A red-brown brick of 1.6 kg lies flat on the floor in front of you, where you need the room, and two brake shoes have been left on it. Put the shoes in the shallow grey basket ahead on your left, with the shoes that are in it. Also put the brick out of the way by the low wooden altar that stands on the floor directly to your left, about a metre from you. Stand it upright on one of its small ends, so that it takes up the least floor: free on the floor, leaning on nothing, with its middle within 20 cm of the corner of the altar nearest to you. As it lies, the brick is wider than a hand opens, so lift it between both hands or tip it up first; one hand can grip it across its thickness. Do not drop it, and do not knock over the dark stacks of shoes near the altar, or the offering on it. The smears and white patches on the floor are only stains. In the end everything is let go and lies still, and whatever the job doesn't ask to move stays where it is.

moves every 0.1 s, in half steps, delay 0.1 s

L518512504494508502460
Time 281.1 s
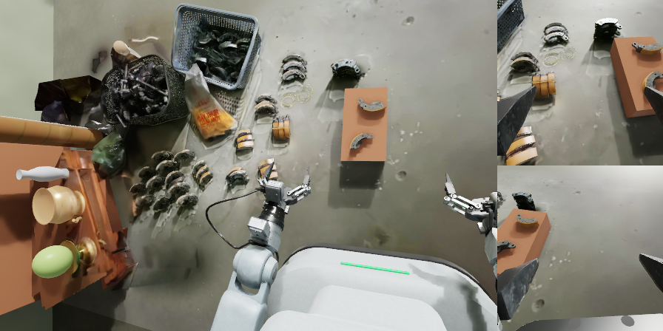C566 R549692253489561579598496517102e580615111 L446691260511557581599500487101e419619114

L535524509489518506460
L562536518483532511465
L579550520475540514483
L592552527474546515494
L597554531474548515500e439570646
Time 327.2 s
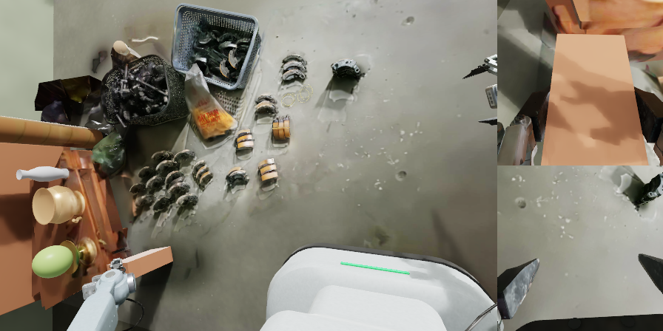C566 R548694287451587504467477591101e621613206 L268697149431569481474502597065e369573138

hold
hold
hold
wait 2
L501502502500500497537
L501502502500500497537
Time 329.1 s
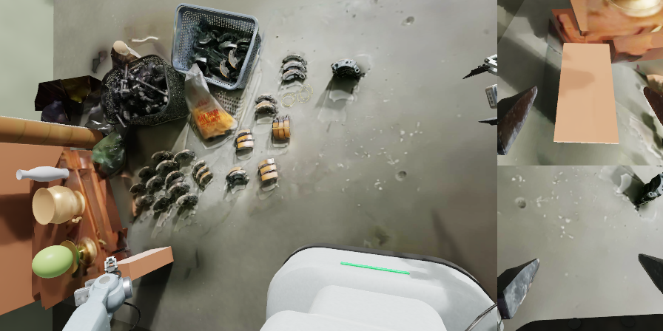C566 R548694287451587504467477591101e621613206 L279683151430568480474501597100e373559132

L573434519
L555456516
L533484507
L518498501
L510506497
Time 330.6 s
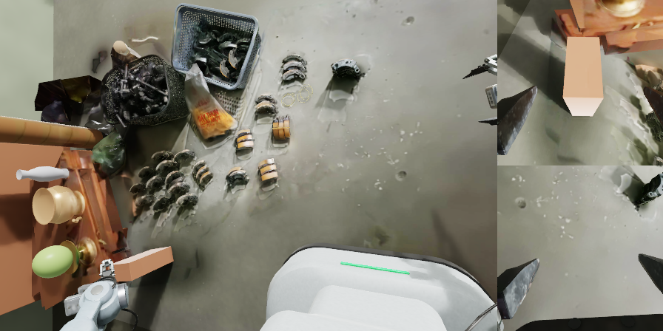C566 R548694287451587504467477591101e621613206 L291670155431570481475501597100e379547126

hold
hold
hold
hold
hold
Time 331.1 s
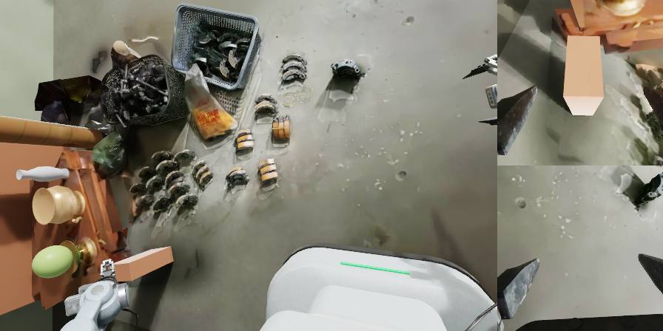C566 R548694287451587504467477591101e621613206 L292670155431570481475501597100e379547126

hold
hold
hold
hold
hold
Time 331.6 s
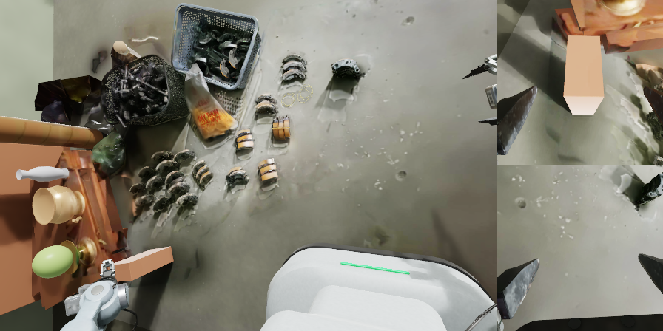C566 R548694287451587504467477591101e621613206 L292670155431570481475502597100e379547126

done
